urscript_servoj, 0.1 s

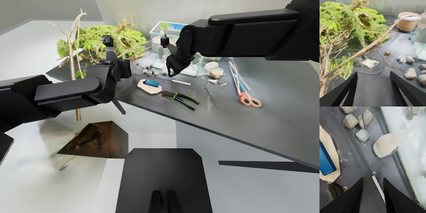R joints -90 27 97 -104 -92 -32 64, 569 -34 47, 22 22 -95, 71 -70 0, 34. L joints 59 -45 -81 123 52 77 -38, 602 204 61, 90 2 -44, 1 -100 -3, 59. Torso joints 180. Base. Camera 221 24 326, 51 1 -86, 1 -100 0
servoj([-1.5663, 0.4682, 1.6973, -1.8169, -1.6107, -0.5504, 1.1093]) # right
rq_move(167) # right
servoj([1.0356, -0.7772, -1.4142, 2.1546, 0.9145, 1.3457, -0.6691]) # left
rq_move(105) # left
set_torso([0.180])
set_base([0.000, 0.000, 0.0000])

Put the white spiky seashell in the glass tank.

servoj([-1.5663, 0.4702, 1.6969, -1.8175, -1.6106, -0.5508, 1.1091]) # right
rq_move(164) # right
servoj([0.9982, -0.7656, -1.3827, 2.1336, 0.9145, 1.3469, -0.6283]) # left
rq_move(103) # left
